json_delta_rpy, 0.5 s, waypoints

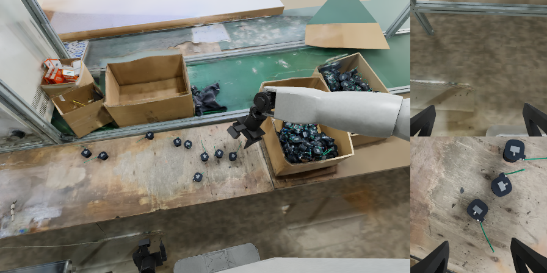R 530 -170 127, -13 33 -94, 93 36 0, 61. L 261 288 -215, 69 0 -72, 1 -100 0, 89. Base. Head -12 58. Camera 167 47 837, 50 -10 -86, -21 -98 -1

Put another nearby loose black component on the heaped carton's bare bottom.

{"right": {"position": {"x": -5.4, "y": 12.2, "z": -13.3}, "rotation": {"roll": 0.1, "pitch": -0.1, "yaw": 0.9}}, "left": {"position": {"x": 0.0, "y": 0.1, "z": -0.1}}}
